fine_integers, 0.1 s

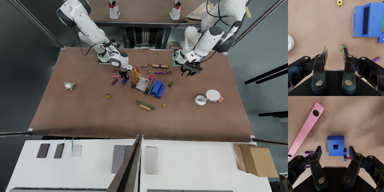R 331 -230 46, 20 -17 -96, 63 78 0, 66. L 452 368 365, 19 -8 -98, -42 -91 0, 32. Camera 877 25 1053, -31 0 -95, -2 100 0
33150,-22956,4591,9558,27245,-1323,6551,45167,36771,36533,30144,-6604,3135,3204

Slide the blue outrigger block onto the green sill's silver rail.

33356,-23175,3314,9582,27268,-1330,6533,45154,36771,36513,30147,-6604,3117,3204
